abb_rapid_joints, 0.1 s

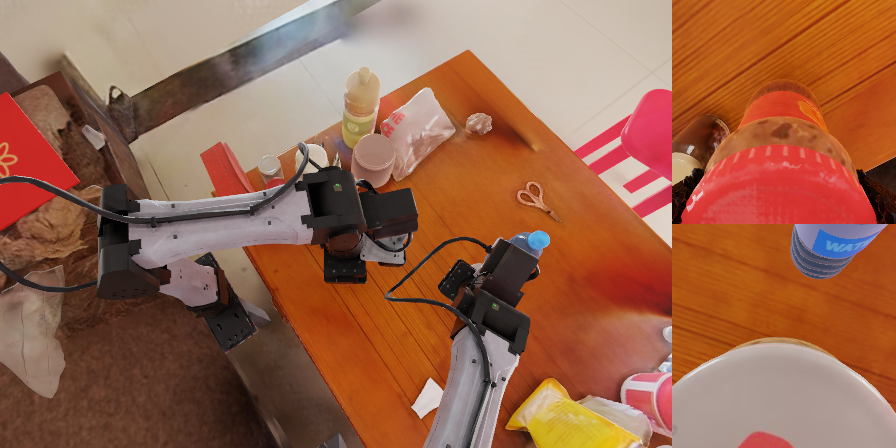R joints 23 111 89 -43 4 5, 432 -52 103, 41 11 -91, 29 -96 2, 64. L joints -23 88 80 -77 2 12, 260 118 159, 6 -5 -100, -58 -82 0, 69. Camera 152 -1 796, 19 27 -94, 82 -57 0
T_ROB_R: MoveAbsJ [23.5,111.1,89.3,-43.1,3.5,5.1], vmax, fine, tool0;
T_ROB_R: g_MoveTo 63.7;
T_ROB_L: MoveAbsJ [-22.8,88.4,80.3,-77.1,1.5,12.0], vmax, fine, tool0;
T_ROB_L: g_MoveTo 68.6;

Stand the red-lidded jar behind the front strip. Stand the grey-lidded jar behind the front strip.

T_ROB_R: MoveAbsJ [18.9,101.9,83.0,-39.3,1.3,2.9], vmax, fine, tool0;
T_ROB_R: g_MoveTo 48.6;
T_ROB_L: MoveAbsJ [-24.7,94.6,89.6,-76.3,1.3,8.7], vmax, fine, tool0;
T_ROB_L: g_MoveTo 52.7;
